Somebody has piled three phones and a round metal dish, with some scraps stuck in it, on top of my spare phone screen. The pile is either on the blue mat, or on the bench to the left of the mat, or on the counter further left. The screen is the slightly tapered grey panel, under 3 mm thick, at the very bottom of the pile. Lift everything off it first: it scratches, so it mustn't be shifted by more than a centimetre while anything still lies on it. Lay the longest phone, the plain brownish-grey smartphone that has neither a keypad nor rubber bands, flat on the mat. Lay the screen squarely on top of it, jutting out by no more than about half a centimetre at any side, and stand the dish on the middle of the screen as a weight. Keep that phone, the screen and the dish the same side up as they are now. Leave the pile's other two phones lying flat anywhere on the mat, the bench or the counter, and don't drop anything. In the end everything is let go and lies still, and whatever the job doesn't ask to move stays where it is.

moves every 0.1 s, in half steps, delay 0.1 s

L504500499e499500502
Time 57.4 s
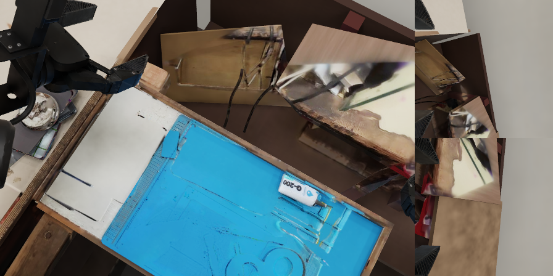C574 R601694290529559576593501464108e544653167 L472658338560557557569500428108e414649232

L515500500500504500500e494498508
L531502498500510500500e488496516
L543504497500516500500e481494524
L554506492500520500500e477492531
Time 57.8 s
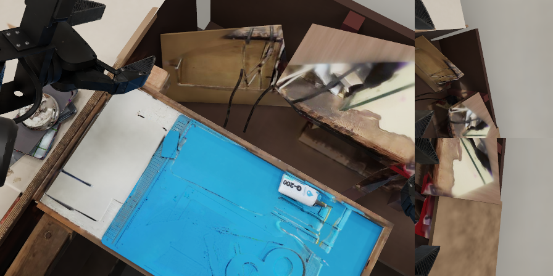C574 R601694290529559576593501464108e544653167 L476658338562557554565499424108e413648235

L563508489500522500500e473488538
L570514482498526501500e469484546
L569518473497528503500e464480553
L568524468495528503500e463474557
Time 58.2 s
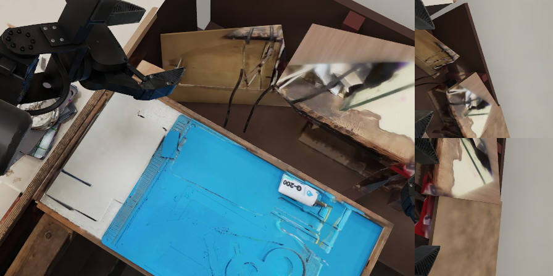C574 R601694290529559576593501464108e544653167 L489660334571557541551499414108e407645243

L566530460491528504500e463470562
L554540453489526507500e461462564
L542544448487524507500e459456565
L527552445482522511500e462450566
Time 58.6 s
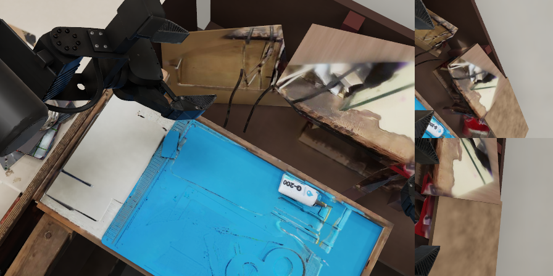C574 R601694290529559576593501464108e544653167 L502666325575562523534494406108e399638255

L509558448481518515500e465444569
L489560451482514517500e465436565
L470564456478508520500e466430561
L452564465478502525500e472426559
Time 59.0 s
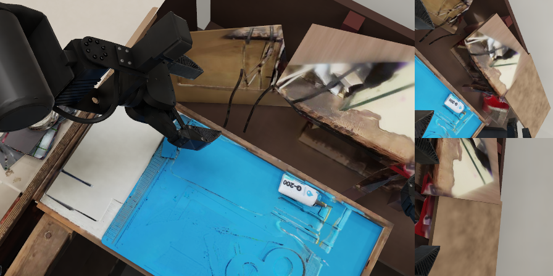C574 R601694290529559576593501464108e544653167 L503678313570571505524482405108e391626268

L433562474480498526500e475422554
L419556484480492528500e477416547
L403554495482484532500e483414544
L392544508484480533500e485414537
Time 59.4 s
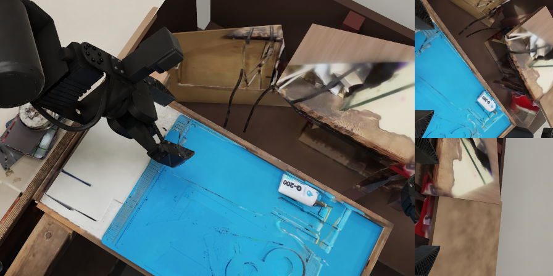C574 R601694290529559576593501464108e544653167 L489690308556583495532472409108e386610279

L382536517486476535500e490414532
L377528526488472534500e493414527
L376518531490472534500e495418520
L373508536495470535500e498422515
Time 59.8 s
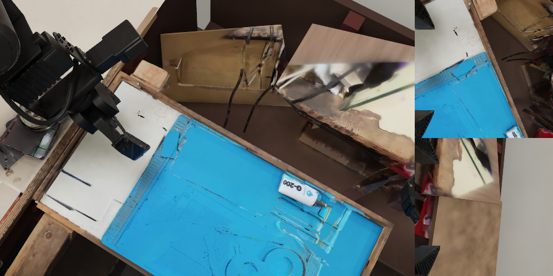C574 R601694290529559576593501464108e544653167 L466696311536593494554474420108e384592285

L378498539498468532500e500424508
L384490537499470529500e502428506
L390488529499472527500e503438503
L402486528500474525500e504446499
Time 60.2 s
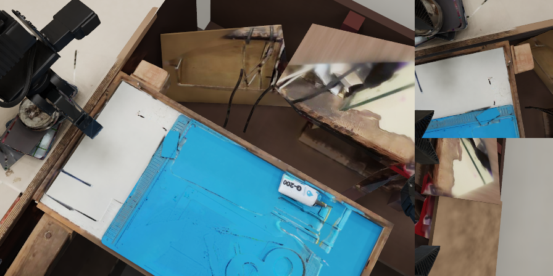C574 R601694290529559576593501464108e544653167 L442696318516599497575486435108e384578287

L414482527503478520500e504454499
L431484520502482516500e503464497
L450486515501486512500e503476497
L472492510502492508500e502486499
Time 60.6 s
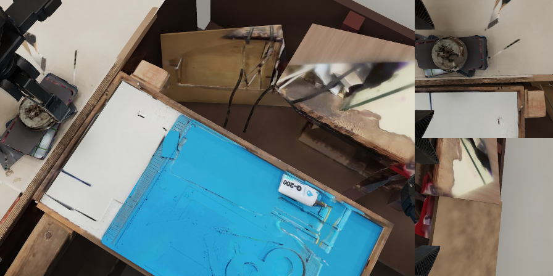C574 R601694290529559576593501464108e544653167 L426692322503600499585497447108e384569287

L486498504e500494500
hold
hold
hold
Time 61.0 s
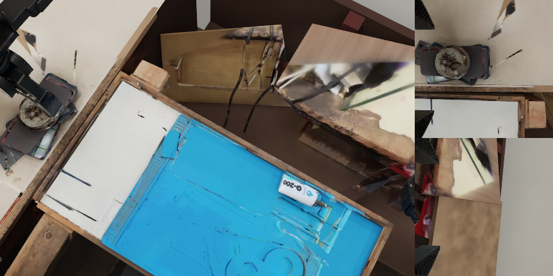C574 R601694290529559576593501464108e544653167 L424692323501600500586499449108e385568287

hold
L496510501
L495522503
L489546505
L485564506
L488566503
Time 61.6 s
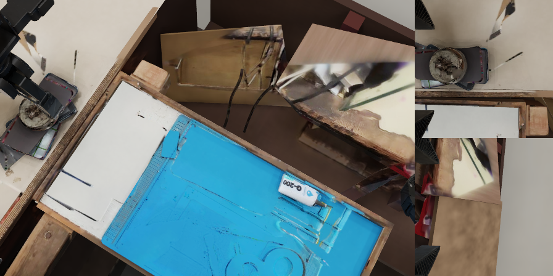C574 R601694290529559576593501464108e544653167 L422698325500600501586500449108e384574287

L492560502
L497548503
L500540500
L502526499
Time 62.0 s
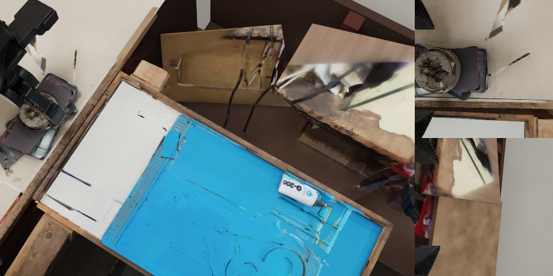C574 R601694290529559576593501464108e544653167 L420710325500600500586500449108e383586286

L504516499
L501506502
hold
hold
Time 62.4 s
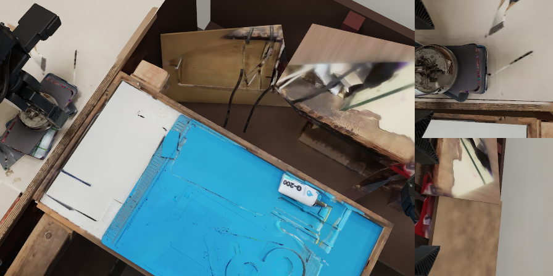C574 R601694290529559576593501464108e544653167 L420712325500600500586500450108e383590285

hold
L501500502500500500460
L501500502500500500460
L501502502499500498460
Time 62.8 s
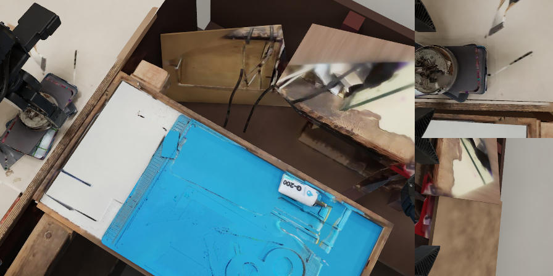C574 R601694290529559576593501464108e544653167 L420712325500600500586500450095e383590285

L500502500500500500460
L500500500500500500460
L501500498500500500460
L501500498500500500460
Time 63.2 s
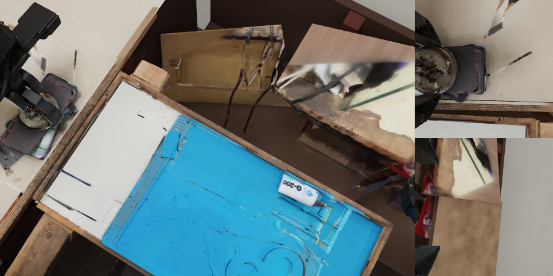C574 R601694290529559576593501464108e544653167 L420712325501600500586499450073e383590285

L499500498
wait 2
L500488500
L500476500
L513464480
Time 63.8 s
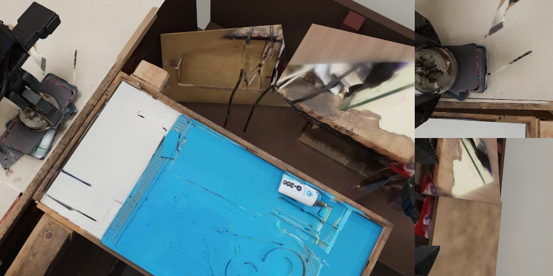C574 R601694290529559576593501464108e544653167 L420711325501600500587499450073e383588286

L530458457
L547474428
L558492412
L565500400
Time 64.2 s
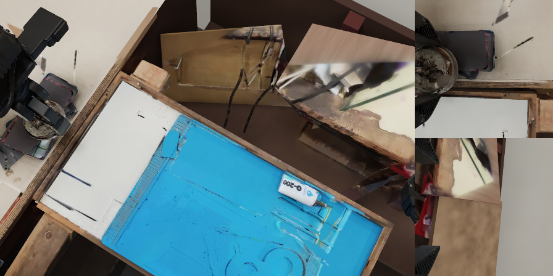C574 R601694290529559576593501464108e544653167 L428704316500600501587500450073e383579287

L565500402
L566510406
L566522406
L545542436
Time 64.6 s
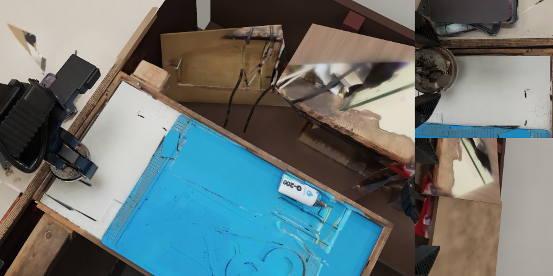C574 R601694290529559576593501464108e544653167 L440706298500600501587501450073e383583286

L524560467
L506550490
L503534495
L501516502
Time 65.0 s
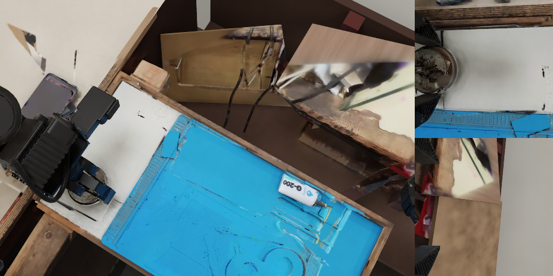C574 R601694290529559576593501464108e544653167 L445715291501600500586499450073e382596282

L502504501
hold
hold
L501506502
L501510502
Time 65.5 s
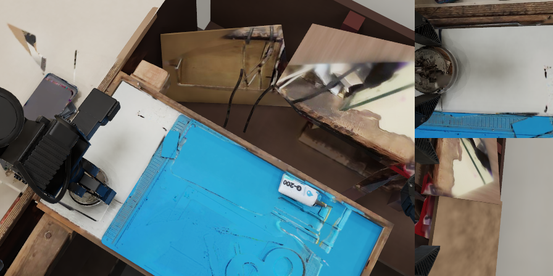C574 R601694290529559576593501464108e544653167 L445717291501600500586499450073e383598282

L500512500
L500508500
L502508499
L502510499
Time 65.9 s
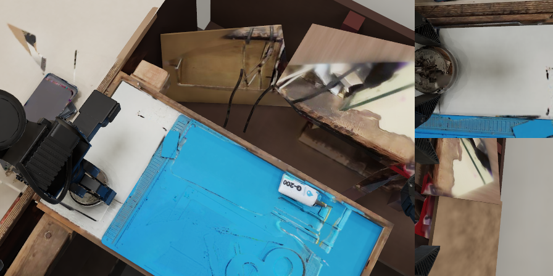C574 R601694290529559576593501464108e544653167 L445719291500600500586500450073e383600281

L502510499
L502504499
hold
hold
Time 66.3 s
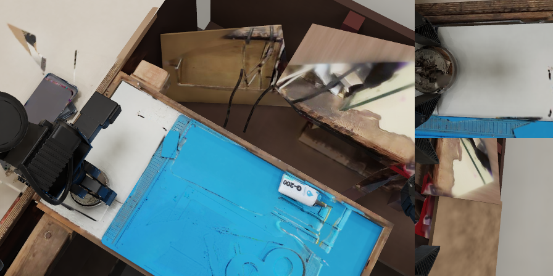C574 R601694290529559576593501464108e544653167 L445720291500600500586500450073e383601281

hold
L502500501499500498536
L502500501499500498536
L499500502500500500532
L499500502500500500515
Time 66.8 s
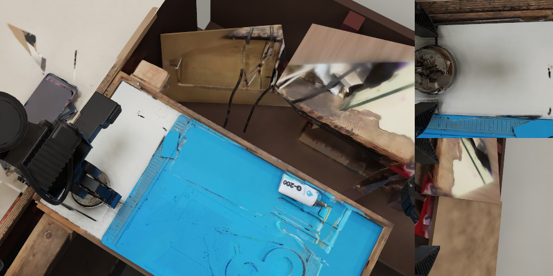C574 R601694290529559576593501464108e544653167 L445720291501600500586499450099e383601281

hold
hold
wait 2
L500484500
L500468500
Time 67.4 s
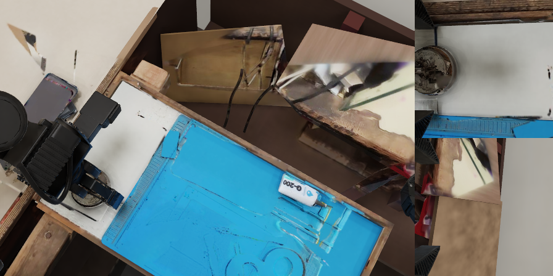C574 R601694290529559576593501464108e544653167 L445719291501600500586499450109e383600281

L488446518
L474432534
L449454572
L432482595502504501500
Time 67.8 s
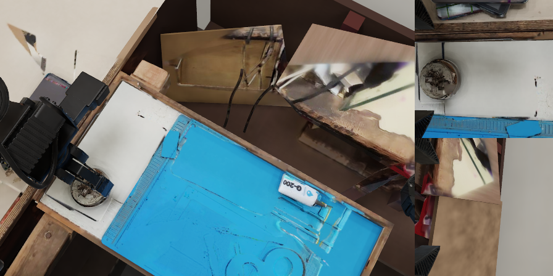C574 R601694290529559576593501464108e544653167 L441709296502600499586498450109e383587285

L420496606
L426498602
L437502589
L446506578
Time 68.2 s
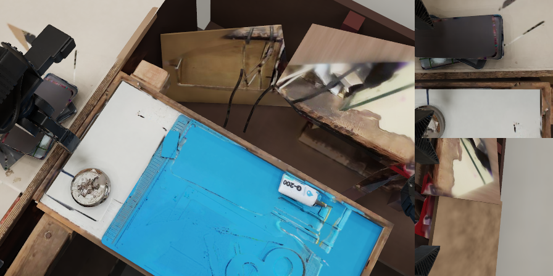C574 R601694290529559576593501464108e544653167 L426708315501600500585499448109e383582286

L468522550500500500500
L480534534
L497532511
L502522506
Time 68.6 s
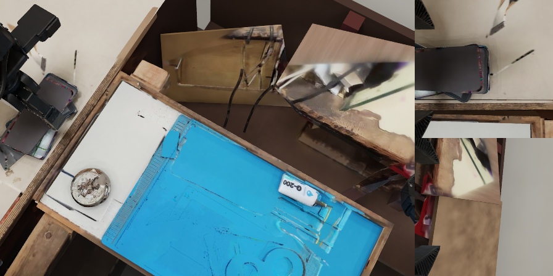C574 R601694290529559576593501464108e544653167 L419713325500600500585500447109e383590286

L504512501
L504504499
hold
hold
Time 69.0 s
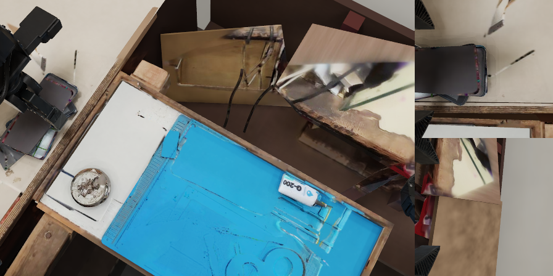C574 R601694290529559576593501464108e544653167 L419715325500600500585499448109e383593285

L502500499500500500460
L502502499500500500460
L502502499500500500460
L502500499500500500460
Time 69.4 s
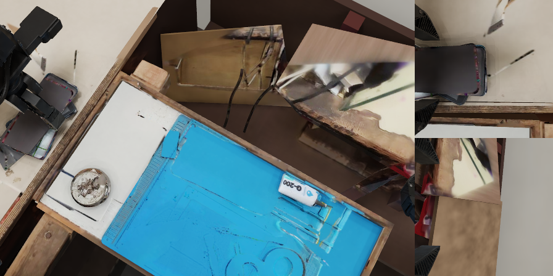C574 R601694290529559576593501464108e544653167 L420715325501600500585499448078e383593285

L500500500500500500460
L500500500500500500460
L500500500500500500460
L500500500500500500460
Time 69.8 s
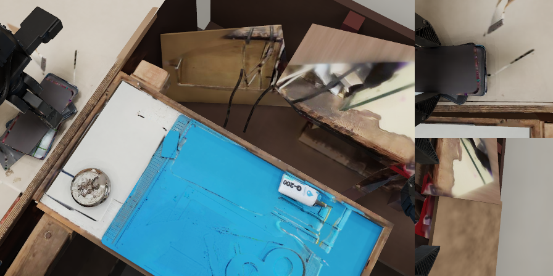C574 R601694290529559576593501464108e544653167 L420715325501600500585499448069e383593285

L500486500
L500472500
L520464482
L544460462
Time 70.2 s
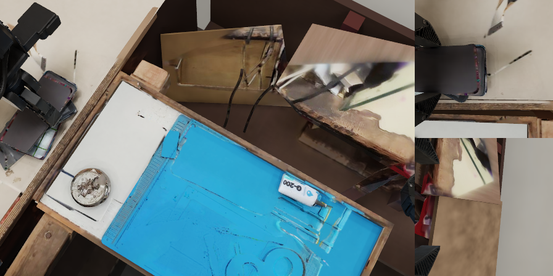C574 R601694290529559576593501464108e544653167 L421711325501600500586500448069e383589286

L569476438
L580494427
L592502418497504497490
L594502419
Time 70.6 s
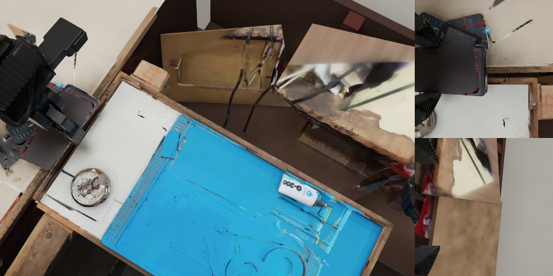C574 R601694290529559576593501464108e544653167 L434707314500600501585501448069e383588286

L593500422
L597500423
L596500425499502498490
L597500423
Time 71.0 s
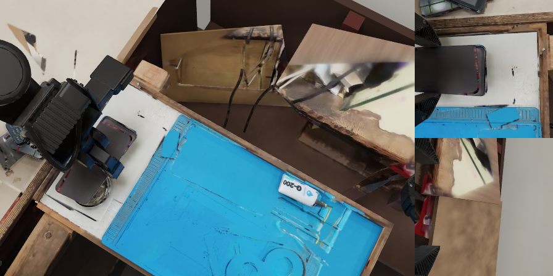C574 R601694290529559576593501464108e544653167 L452707299499600501585501447069e385603283

L597502423
L595506423497504497490
L571526442
L548546462
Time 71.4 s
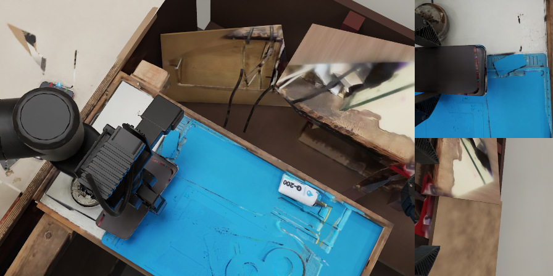C574 R601694290529559576593501464108e544653167 L470709284500600500584500445069e392621278

L517544485e519522501
L506532492e508504508
L499516502
L499506498
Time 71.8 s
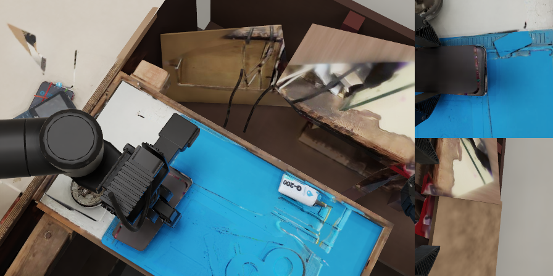C574 R601694290529559576593501464108e544653167 L474716281500600500584500445069e396627277

hold
hold
L502506499
L501510498
L499512498
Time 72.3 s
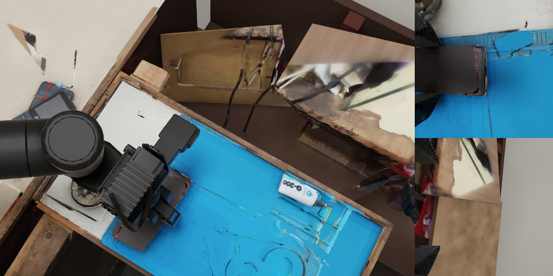C574 R601694290529559576593501464108e544653167 L474717281501600500584500445069e397627277

L499508498
L499510496
L499512496
L499510496e501494510
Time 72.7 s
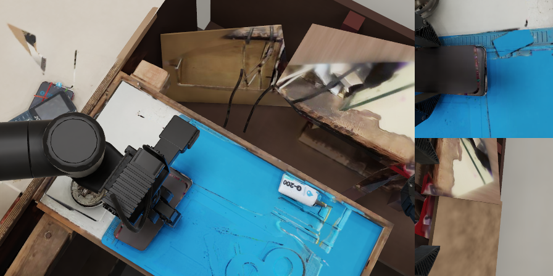C574 R601694290529559576593501464108e544653167 L474719281501600500584500445069e397627277

L499504496e501492510
hold
hold
hold
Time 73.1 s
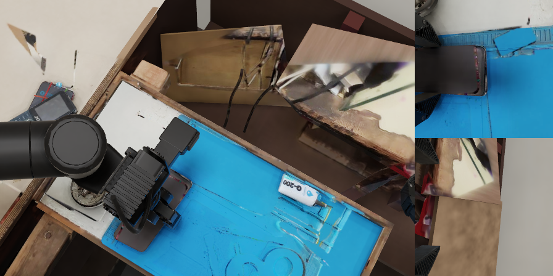C574 R601694290529559576593501464108e544653167 L474720281501600500584499445069e397627278

L500500500500500500540
L500500500500500500540
L500500500500500500536
L500500500500500500518
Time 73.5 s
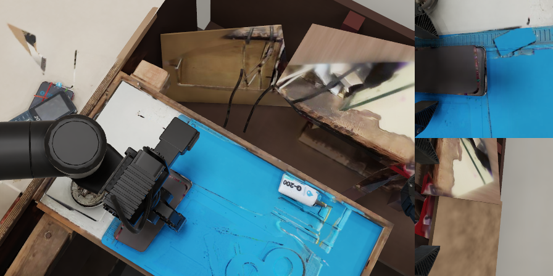C574 R601694290529559576593501464108e544653167 L474720281501600500584500445097e397627278

L500500500500500500505
hold
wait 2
L500484500
L500470500
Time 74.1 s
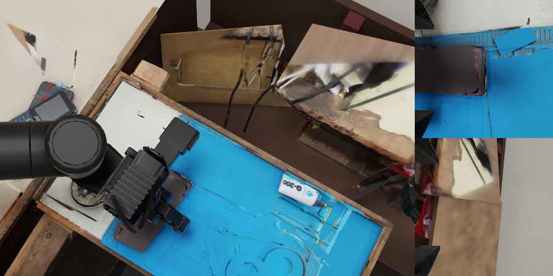C574 R601694290529559576593501464108e544653167 L474719281501600500584499445109e397626279

L480452520500506500500
L460442535500510500500
L431462566504514499500
L409486580504518499500
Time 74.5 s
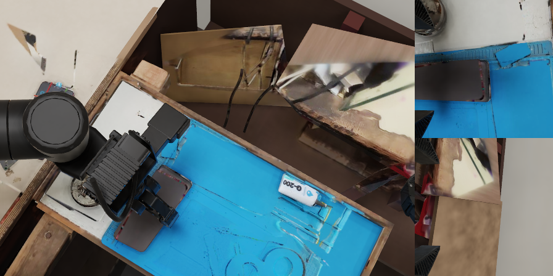C574 R601694290529559576593501464108e544653167 L468710285501600498581498441109e392617282

L394498590503518503500
L397498587503518503500
L397498587502518501500
L396498585502518501500
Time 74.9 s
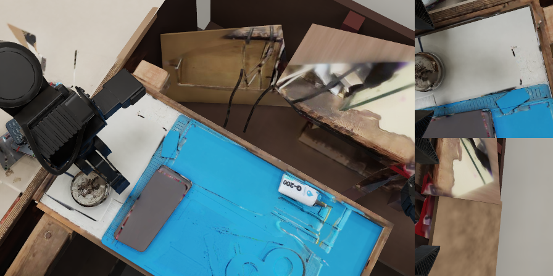C574 R601694290529559576593501464108e544653167 L449709301502600499571498430109e386600285

L398498583503516503500
L404498575501516504500
L417502563501514502500
L428506556501512502500
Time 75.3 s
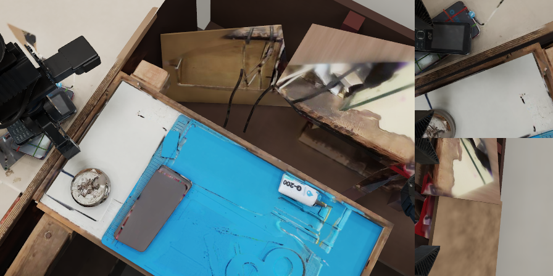C574 R601694290529559576593501464108e544653167 L430709316502600499561499421109e384589286

L447524535501510502500
L468536521501506502500
L486534504
L496526499
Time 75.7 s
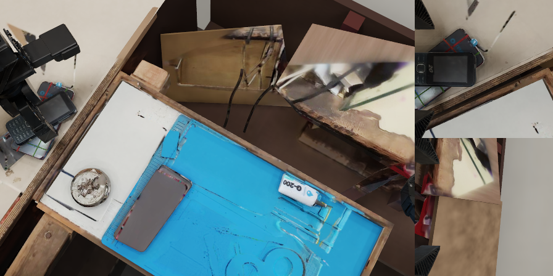C574 R601694290529559576593501464108e544653167 L421714324501600500556500417109e383589286

L497514497
L497506497
hold
hold
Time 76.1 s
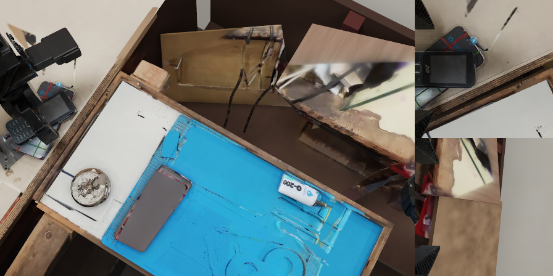C574 R601694290529559576593501464108e544653167 L420716324501600500556499417109e384592286

L498502499500500500460
L498502499500500500460
L498500499500500500460
L498500501500500500460
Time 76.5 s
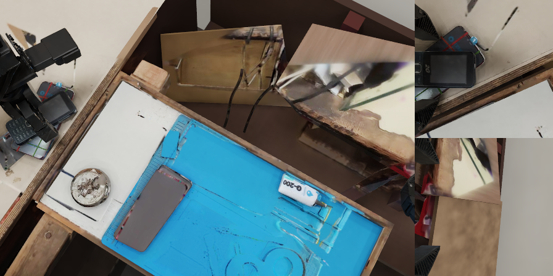C574 R601694290529559576593501464108e544653167 L420716324501600500556499417079e384592286

L500500500500500500460
L500500500500500500460
L500500500500500500460
L500500500500500500460
